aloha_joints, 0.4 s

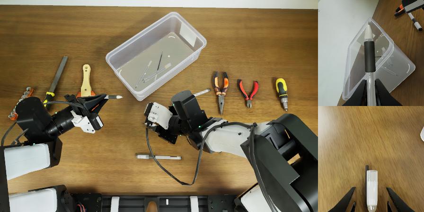R joints 33 99 31 16 -25 -29, 250 6 24, 23 66 -71, 95 -32 0, 31. L joints 9 85 10 55 60 67, 291 153 141, 61 -78 -15, -58 -31 -76, 9. Camera 39 -1 747, 36 -1 -93, 1 -100 1
[0.160, 1.488, 0.180, 0.966, 1.053, 1.175, 0.10, 0.581, 1.721, 0.541, 0.279, -0.435, -0.499, 0.33]

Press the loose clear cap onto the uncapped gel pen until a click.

[0.160, 1.488, 0.180, 0.966, 1.053, 1.175, 0.00, 0.585, 1.773, 0.533, 0.343, -0.435, -0.483, 0.34]
